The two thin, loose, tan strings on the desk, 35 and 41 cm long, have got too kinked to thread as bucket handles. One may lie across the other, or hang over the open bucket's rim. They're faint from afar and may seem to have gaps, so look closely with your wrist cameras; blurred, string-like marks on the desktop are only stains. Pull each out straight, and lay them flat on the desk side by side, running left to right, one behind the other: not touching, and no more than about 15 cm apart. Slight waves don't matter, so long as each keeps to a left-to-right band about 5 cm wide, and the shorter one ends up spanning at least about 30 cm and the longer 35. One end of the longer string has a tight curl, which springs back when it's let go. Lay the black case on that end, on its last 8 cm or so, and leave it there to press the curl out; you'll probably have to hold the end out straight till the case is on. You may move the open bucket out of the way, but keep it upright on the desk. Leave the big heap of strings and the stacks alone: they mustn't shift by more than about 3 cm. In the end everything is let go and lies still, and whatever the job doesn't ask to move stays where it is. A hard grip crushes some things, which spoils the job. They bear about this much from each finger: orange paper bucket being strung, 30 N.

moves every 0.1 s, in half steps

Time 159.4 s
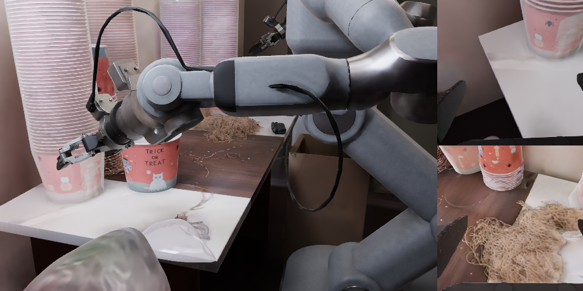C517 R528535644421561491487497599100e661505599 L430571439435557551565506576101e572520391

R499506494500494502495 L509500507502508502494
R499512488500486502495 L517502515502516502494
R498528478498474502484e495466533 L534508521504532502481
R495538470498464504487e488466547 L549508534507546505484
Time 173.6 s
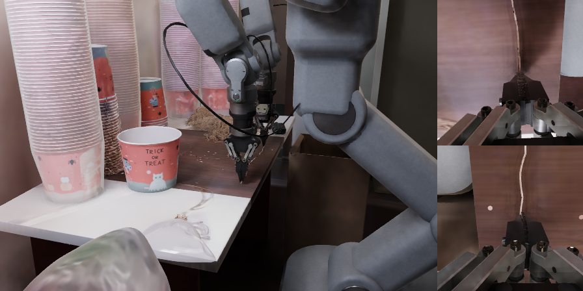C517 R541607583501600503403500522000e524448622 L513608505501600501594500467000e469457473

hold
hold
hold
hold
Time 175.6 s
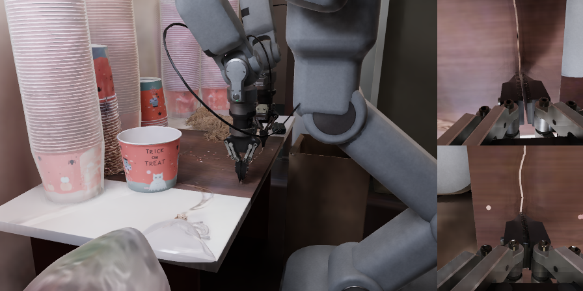C517 R540607583501600503403500522004e524448622 L513608505500600501594500467005e469458473

hold
hold
hold
hold
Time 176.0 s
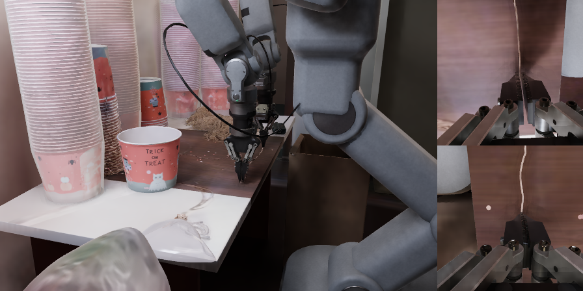C517 R540607583501600503403500522002e524448622 L513608505500600501594500467003e469458473

hold
hold
R500500500500500500507 L500500498500500500507
R500498500500500500507 L500500498500500500507
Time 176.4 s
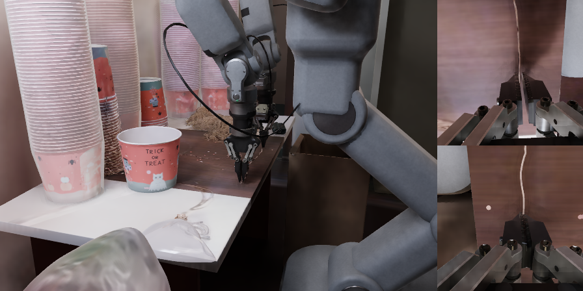C517 R540607583501600503403500522005e524447621 L513608505500600501594500467006e469457473

R500494502500500500512 L498494496500500500512
R503488506500500500509 L497488494500500500509
R501478514498498500508 L497480492502504498507
R498470518496498500500 L495474494504510498500
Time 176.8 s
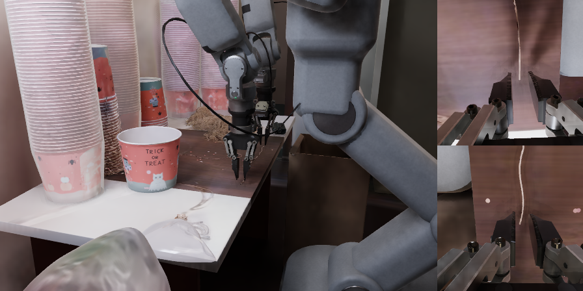C517 R540605584501600502402500521016e525445621 L513606505501600502594500465016e470455472

R479460534492492503500 L489472513508524497500
R464454543488484503500 L487472531514538495500
R431452562486478505500 L479476558515558491500
R410454570482472506500e565450512 L470480575515572491500
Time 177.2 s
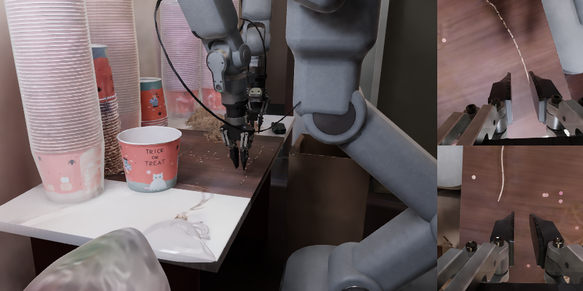C517 R532595592501599490400501505017e536431621 L512601515511599511575499434017e473445473

R394460576482470506500e552480525 L458484592510578497500e507490530
R386466572480470506500 L461488600504580500500e500510540
R391474562482470504500 L466496615502580504500
R400480555486474503500 L468502615501584510500
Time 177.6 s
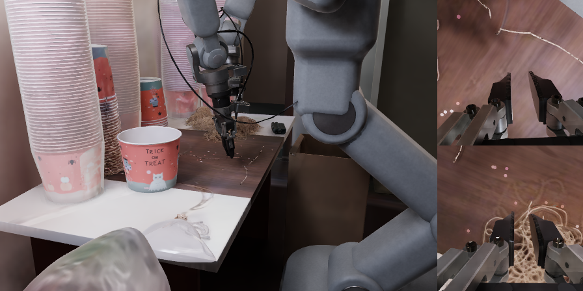C517 R513588603504597476402499482017e541431625 L507599535516599504523500403017e475446485

R429488538490482501500e494530521 L472508611501582512500e489564557
R450494526494488501500e500528522 L475510609501576514500e465608515
R473498510496494502500 L487516604505564510500
R488500503 L496518597507558507500
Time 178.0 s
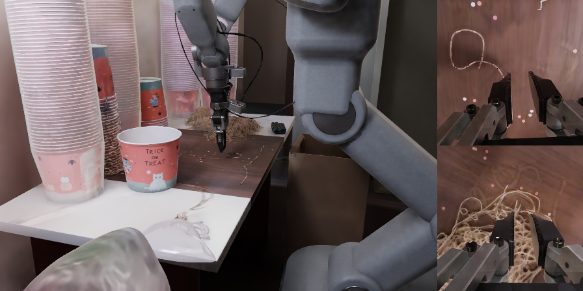C517 R505587608505596472403498474017e540435627 L502602556506600498468500405017e472463493

L496520571505544508500e482616502
L503520558505532506500e490606495
L503516538504520502500
L504510526502512500500
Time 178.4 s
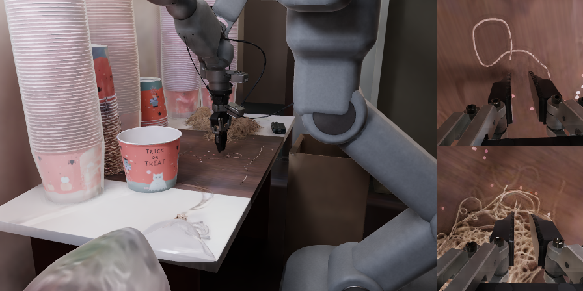C517 R505587608505596472403498474017e540435628 L502605566502600499448500415017e470480493

L499504512500506502500e500526496
Re509504509 L502502504e499516494
Re509504509
hold
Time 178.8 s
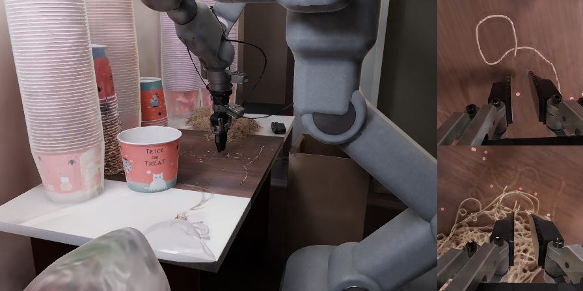C517 R505587608505596472403497474017e541436629 L503605567501600499447500415017e470483493

hold
hold
L502500498
L506502495
L512504495500498500500e497528486
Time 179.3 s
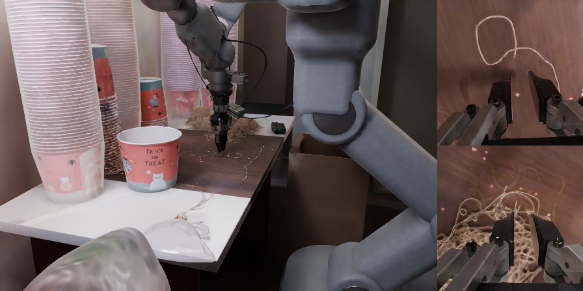C517 R505587608505596472403498474017e541436629 L502605567501600499447500415017e470483493

L513504493500496500500e496534482
L520504496
L516502497500498498500
L514504495500496498500
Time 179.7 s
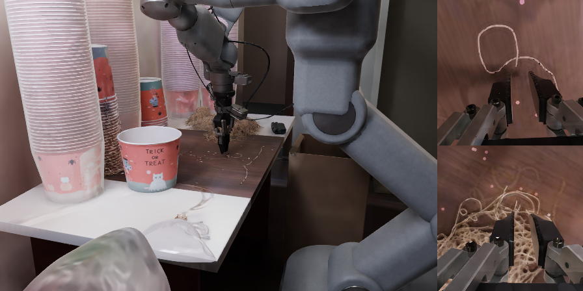C517 R505587608505596472403498474017e541436629 L505606566501600499449500414017e470487491

L514504495
L514504495500498500500
L516504495500496500500e499514494
L513504493e499514494
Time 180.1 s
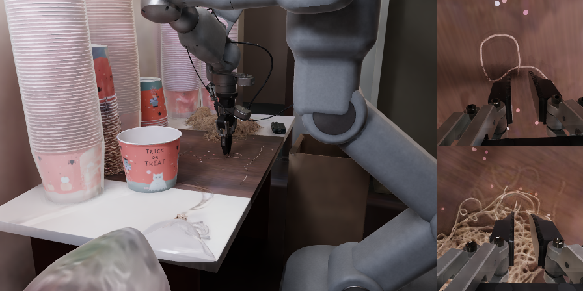C517 R505587608505596472403498474017e541436629 L507607565501600499452500413017e470489490

L516504495
L514502495500496500500
L514502495
L514504495
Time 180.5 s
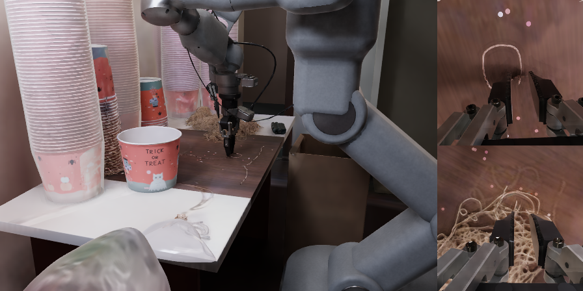C517 R505587608505596472403498474017e541436629 L509607564501600500453500411017e470490490

L512504495500498500500
L508504495
L504506496
L502508498
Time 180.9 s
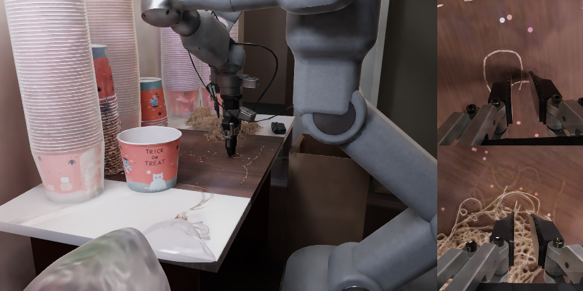C517 R505587608505596472403498474017e541436629 L510608564501600500454500411017e470491490

L502508498
L500508500
L500506500
L500508500
L500500500
hold
L500500500
hold
L500502500
L500504500
L500506500500500500492
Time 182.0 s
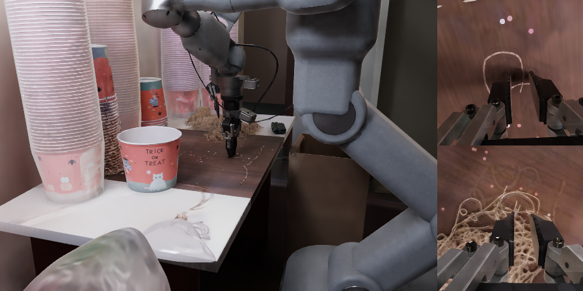C517 R505587608505596472403498474017e541436629 L510609564501600500454500411017e470491490

L500508498500500500492
L500508498500500500485
L500506498500500500489
L502506498
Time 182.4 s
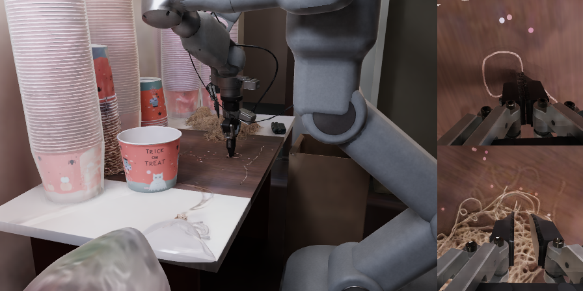C517 R505587608505596472403498474017e541436629 L510609564501600500454500411000e470491490

L502504498
L502496498
L500486496
L497478490
L493474487
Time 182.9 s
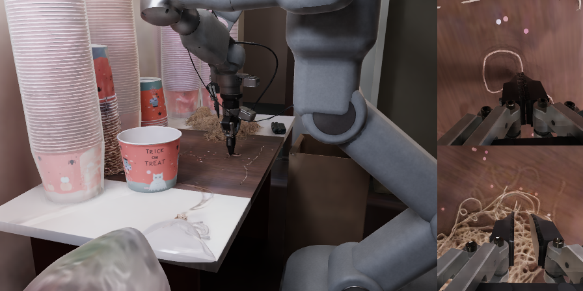C517 R505587608505596472403498474017e541436629 L510607562501600499454500411000e469490489

L492476481
L492476479
L495486486
L500494496
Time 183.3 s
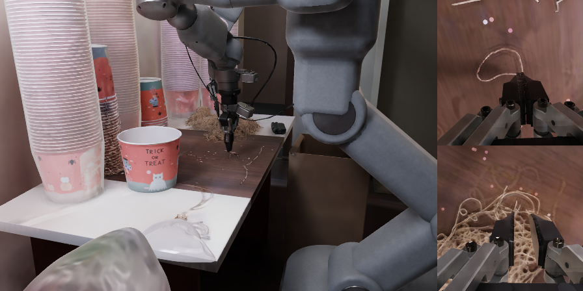C517 R505587608505596472403498474017e541436629 L508603559501600500454500411000e468487485

hold
hold
hold
hold
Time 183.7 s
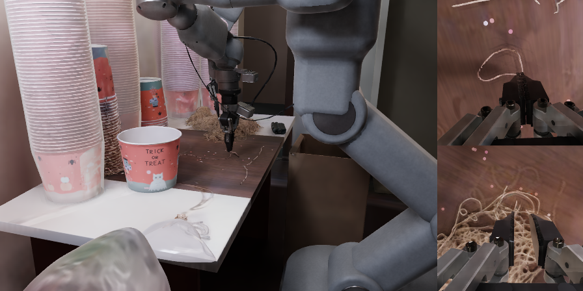C517 R505587608505596472403498474017e541436629 L509603559501600500454500411000e468487485

hold
hold
hold
hold
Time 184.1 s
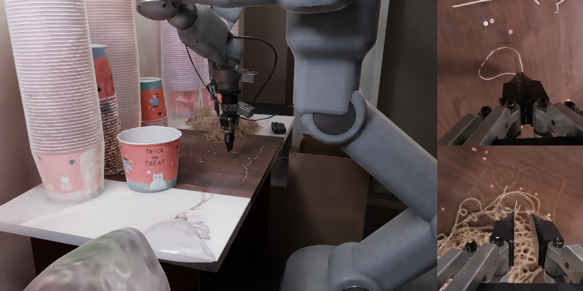C517 R505587608505596472403498474017e541436629 L509603559501600500454500411000e468487485

hold
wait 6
L497500492500492500500
L495500484500484500500
R496500496 L489500469500468500500
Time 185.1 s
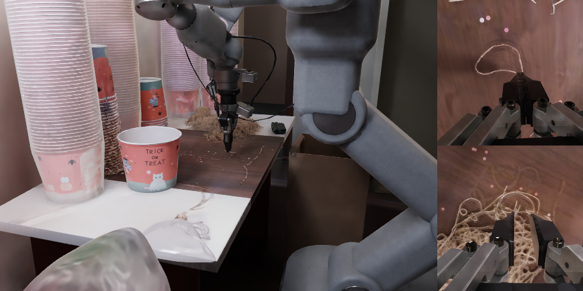C517 R505587608505596472403498474017e540436628 L507603557501600500463500407000e468487482

R492500495502498500500 L488498457500454500500
R477504484504494500500 L485498441500442498500
R463506473506492501500 L484498435500436498500e493496424
R446510461508488503500 L484500433500434498500e497494422
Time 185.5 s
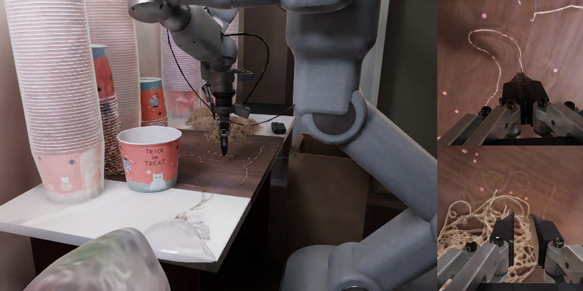C517 R500588604506597476405498470017e536436625 L502602545502600500506500400000e466487468

R436512453510484503500e451514468 L482500431500434500500
R431512448510482503500e449518464 L484504429500432500500
R431512448510484505500 L490504431500434500500e502338528
R435512449510484505500 L475502424496434504500e510302565
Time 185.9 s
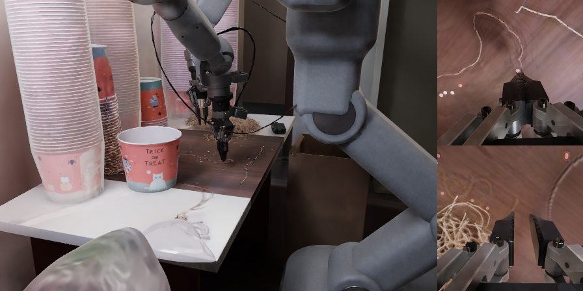C517 R489590596506598483408499461017e527439618 L502603534505600503545500411000e466480459

R439512451508484503500 L458504409493424509500e518338543
R444512453508486503500e463526473 L449506394493414509500e520392494
R444512455508488505500e470528483 L454506394493416507500e516438456
R446512453507488505500 L470504414494436505500
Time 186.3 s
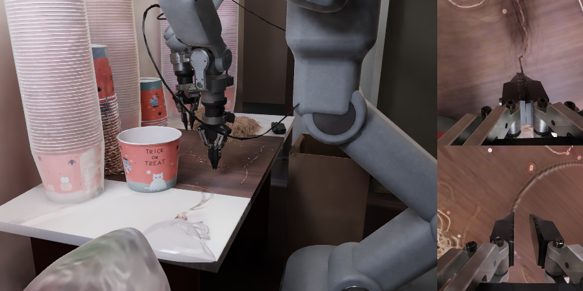C517 R478593587505599490412500452017e519443612 L495603518501600502584500445000e469458460

R448512452507486505500 L487504443498456502500
R452510460506488503500e475530486 L497504468500474500500e505486486
R459508465506490503500e482536500 L500504478498484498500e506472518
R467506471502494504500 L495500486498494502500
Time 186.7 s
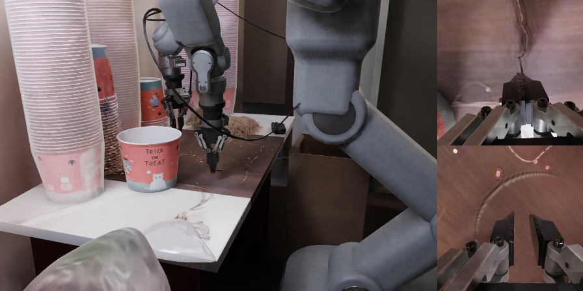C517 R469595579503600496417500444017e514448608 L494604509501600502594500466000e470456455

R478504480 L493502493
R489504491e499514506 Le502480528
R494502497e501512512 Le502480528
L493500495
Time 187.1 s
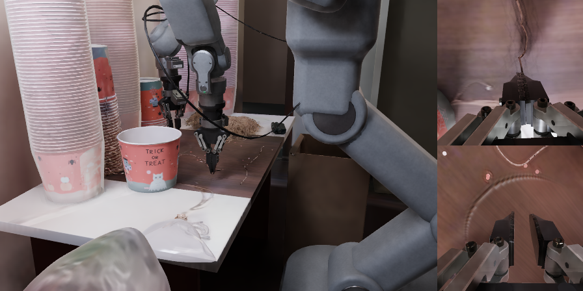C517 R466595576503600496418500443017e513451608 L493604509500600502594500467000e471453458

L498500496
hold
hold
hold
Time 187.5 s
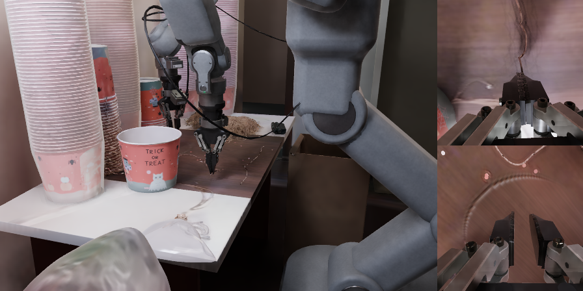C517 R466595576502600496418500443017e512451608 L493604509500600502594501467000e471453458

hold
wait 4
R495502492502492502500
R491504485502488502500
R481508464502476502500e485526491
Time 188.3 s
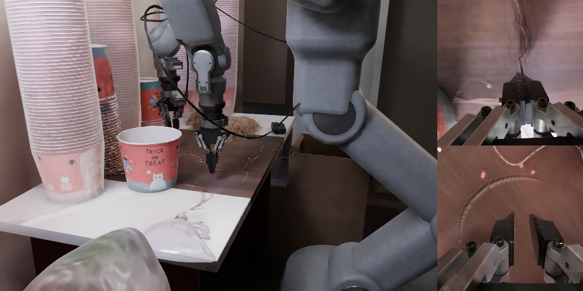C517 R464596575502600498422500437017e511452606 L493604509500600502594501467000e471453458

R470512454502466502500e479540490
R462520435500460504500
R456524432502454504500
R462526437502458504500e471554470
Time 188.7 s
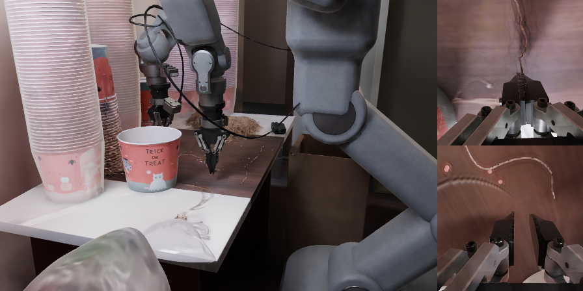C517 R456600565499600501444500417017e505459600 L493604509500600502594501467000e471453458

R465526449502466504500e481560490
R481522462498478502500
R485514471498486502500
R493506487500494500500e499524506
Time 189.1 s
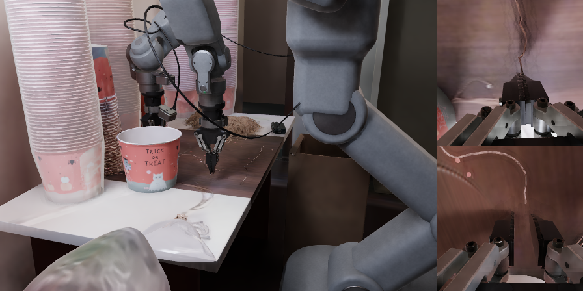C517 R452603559497600502457500410017e503467598 L493604509500600502594501467000e471453458

R497502492e501520512
R499502494
hold
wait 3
R504502498500498500500
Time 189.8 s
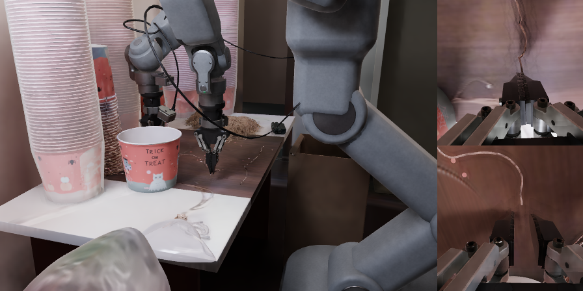C517 R452604558498600501458500409017e503470599 L493604509500600502594501467000e471453458

R508504497500496500500
R512504495498494500500e506522524
R512504495e509528529
R513506489498496498500
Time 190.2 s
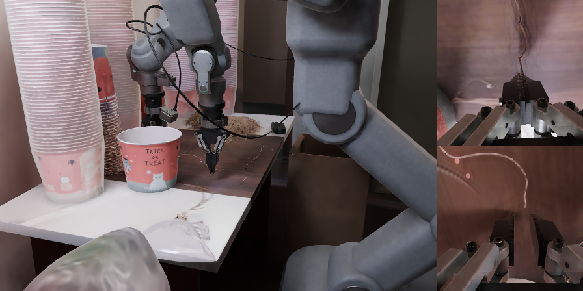C517 R453604558497600501460500408017e504472603 L493604509500600502594501467000e471453458

R511506487
R511506491500494500500e505522514
R511506491500494500500e508526519
R515506489498496498500
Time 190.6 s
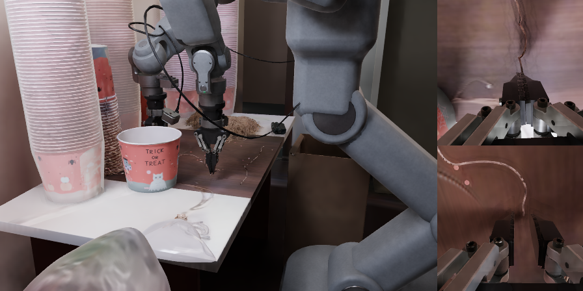C517 R454605557497600501463500407017e505476605 L493604509500600502594501467000e471453458

R511504491
R509504493500494500500
R509506493500494500500e507522515
R510506495e508528517
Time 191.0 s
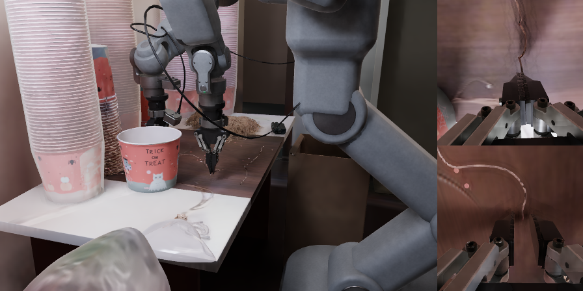C517 R455606556496600502466501406017e505478606 L493604509500600502594501467000e471453458

R509506493
R504506496
R502506498
R502506498
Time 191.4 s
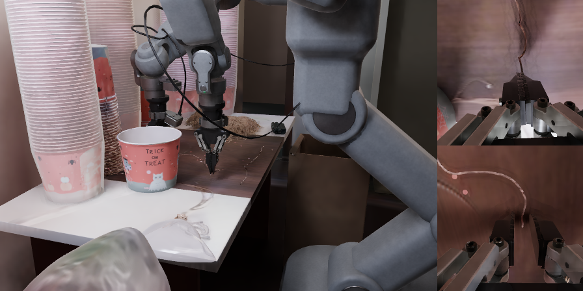C517 R456607556497600501466500406017e506480607 L493604509500600502594501467000e471453458

R502506498e503518506
R502506498e505520508
R504508498
R504510498
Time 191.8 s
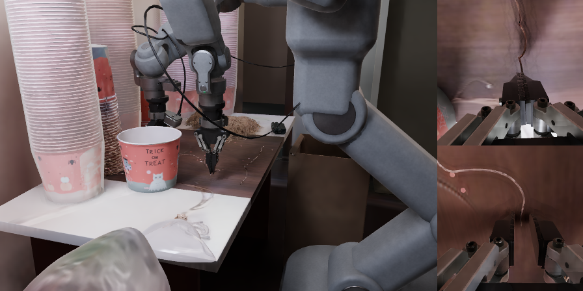C517 R455607556497600501466500406017e506482608 L493604509500600502594501467000e471453458

R500500500
hold
hold
hold
R502504498
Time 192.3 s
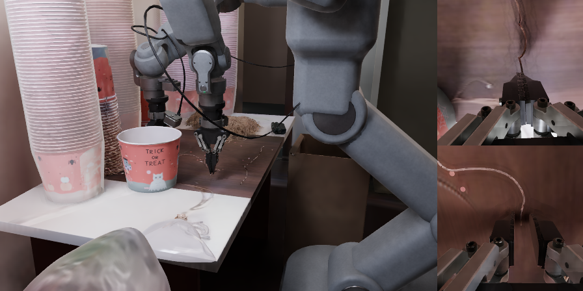C517 R455607556497600501466500406017e506482608 L493604509500600502594501467000e471453458

R502508500
R502510500500500500492
R502510500500500500492
R504510500500500500484
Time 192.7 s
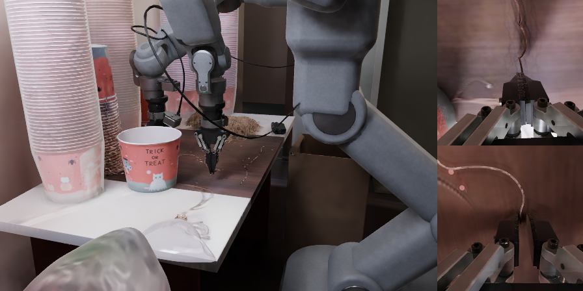C517 R455608556497600501466500406008e506483608 L493604509500600502594501467000e471453458

R504510500500500500488
R504508500500500500495
R504506502
R504496502
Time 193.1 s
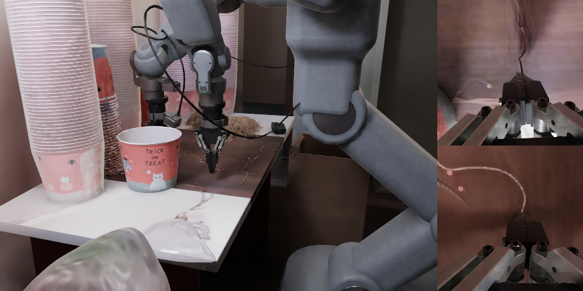C517 R455608556497600501466499406000e507483608 L493604509500600502594501467000e471453458

R506488501
R511480509
R512474517e514490527
R516474523e519492532
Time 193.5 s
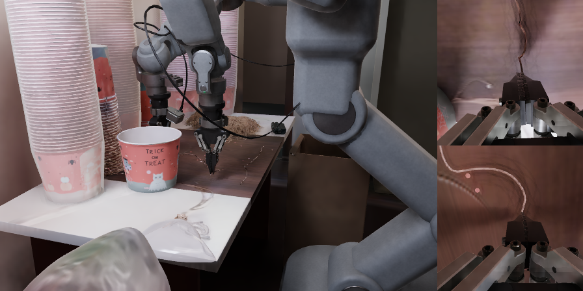C517 R457604559497600501466500406000e508481611 L493604509500600502594501467000e471453458

R518476521
R511486509
R504494502
hold
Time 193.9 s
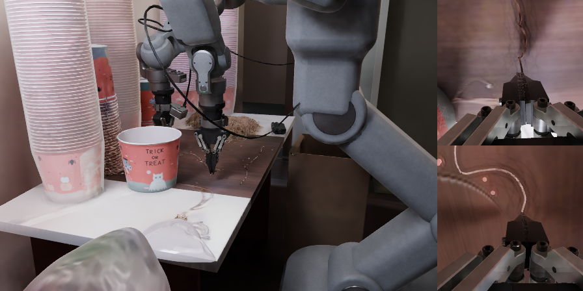C517 R460602561497600501466500406000e510480615 L493604509500600502594501467000e471453458

hold
hold
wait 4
R505498510500510500500
R512498519500520500500 L500500500
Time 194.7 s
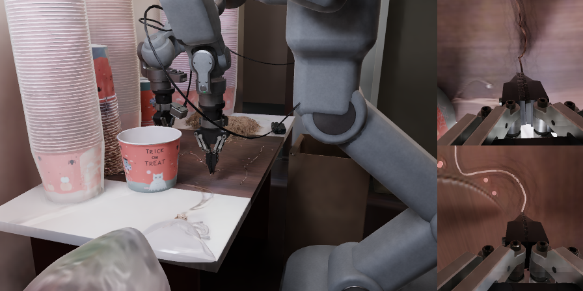C517 R460602562496600501462500408000e512479617 L493604509500600502594501467000e471452459

R528498542500538500500 L498500498e507470538
R541498555500552500500 L498500498502500498500e510462545
R556498569500564498500 L493500493
R566498570500570498500 L495502494504500500500
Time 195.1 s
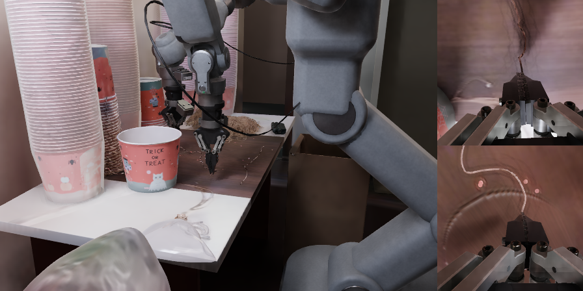C517 R469601574497600503427500431000e521479628 L493604508500600503594501466000e472449463

R578498567500566498500 L498502500506500497500
R585498555498558500500 L502500498e508478519
R592500542498550500500 L500500500506498497500e508476521
R599500535498544498500 L496500496506500499500
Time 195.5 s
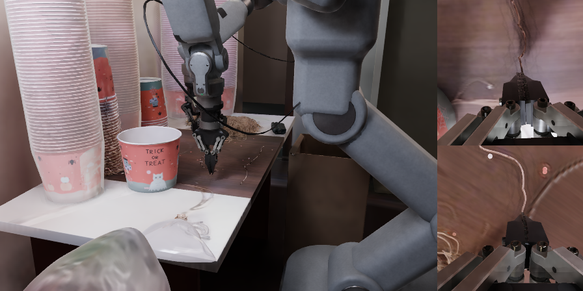C517 R485601586497600504405499468000e539480642 L493604508501600506594501466000e472447463

R605504529498542498500 L497502494506500497500
R607506527498542498500 L500500498506500497500
R606508519498540496500e587500534 L500500496508498497500
R604508515498538498500e550446516 L500500498508498497500
